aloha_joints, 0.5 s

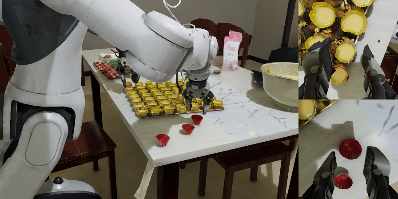R joints -29 -41 16 -99 -28 -3 62, 426 -159 56, 21 27 -94, 79 -61 0, 45. L joints 72 -33 -53 -118 44 -38 -62, 287 204 60, 6 -33 -94, -98 -18 0, 43. Camera -46 -941 450, 32 87 -37, 94 -35 0
[1.261, -0.570, -0.932, -2.051, 0.773, -0.660, -1.082, 0.36, -0.510, -0.711, 0.278, -1.720, -0.484, -0.045, 1.075, 0.38]

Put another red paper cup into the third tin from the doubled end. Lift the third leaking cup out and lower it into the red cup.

[1.173, -0.654, -0.860, -2.016, 0.788, -0.787, -1.130, 0.37, -0.510, -0.711, 0.278, -1.720, -0.484, -0.045, 1.075, 0.36]
